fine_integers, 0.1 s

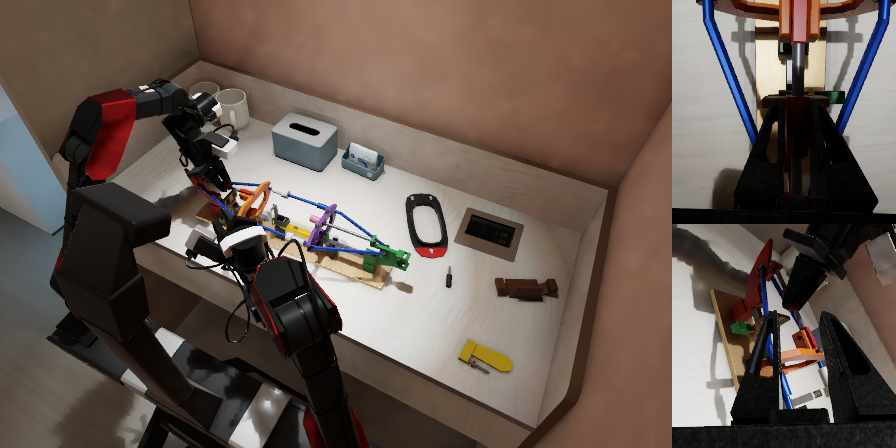R 227 98 170, 45 89 -7, 60 -25 76, 23. L 346 198 111, 6 -52 -85, -99 -10 0, 13. Camera -192 -428 854, 57 35 -74, 52 -85 0
22723,9769,17028,-12114,-18203,-20297,2265,34571,19799,11112,20189,-18218,5694,1267

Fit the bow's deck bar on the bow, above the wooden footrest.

22721,9768,17022,-12133,-18233,-20280,2349,34559,19505,10893,20371,-18473,5190,0
